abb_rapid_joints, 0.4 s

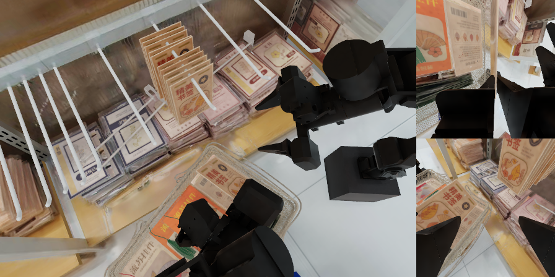R joints 1 69 67 -38 -1 0, 186 -166 251, 39 66 -65, 86 -52 -1, 86. L joints -23 113 107 -41 -19 -106, 72 -60 221, 34 -64 -69, 29 -63 72, 1. Camera 55 29 680, 35 -19 -92, -50 -87 -1
T_ROB_R: MoveAbsJ [0.9,69.3,66.9,-38.1,-1.0,-0.3], vmax, fine, tool0;
T_ROB_R: g_MoveTo 85.9;
T_ROB_L: MoveAbsJ [-23.5,113.1,107.2,-41.1,-18.7,-106.2], vmax, fine, tool0;
T_ROB_L: g_MoveTo 1.1;

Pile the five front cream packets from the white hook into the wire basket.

T_ROB_R: g_MoveTo 86.0;
T_ROB_L: MoveAbsJ [-22.8,113.8,104.5,-37.5,-17.9,-106.2], vmax, fine, tool0;
T_ROB_L: g_MoveTo 0.0;
